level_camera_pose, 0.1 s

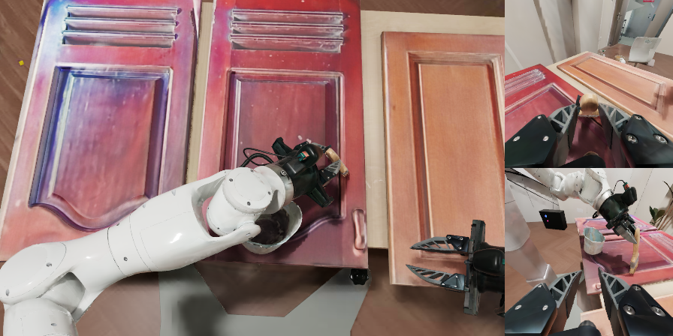R 282 791 82, -83 53 19, 22 0 98, 27. L 146 836 277, 69 55 47, 59 -5 -80, 27. Camera 1001, 0 96 29, 100 0 0
R570698271417553519522500598027 L537709319569555547559495420027

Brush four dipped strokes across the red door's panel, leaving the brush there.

R570698271417553519522500598028 L539709319569555547559495419000
